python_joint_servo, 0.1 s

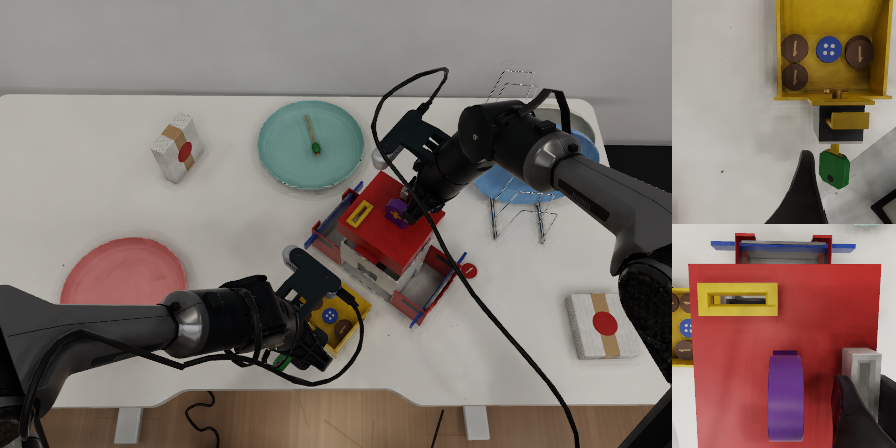R joints 21 107 -73 10 45 -38, 370 -133 190, 16 19 -97, 79 -62 1, 15. L joints -57 103 -48 13 28 -29, 193 42 123, 17 -14 -98, -63 -78 0, 56. Camera -2 1 854, 44 -2 -90, -1 -100 2
right.servo_j([0.359, 1.862, -1.273, 0.169, 0.786, -0.657])
right.gripper.move(0.015)
left.servo_j([-0.995, 1.791, -0.837, 0.229, 0.481, -0.505])
left.gripper.move(0.056)

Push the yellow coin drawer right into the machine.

right.servo_j([0.349, 1.886, -1.258, 0.184, 0.769, -0.667])
right.gripper.move(0.000)
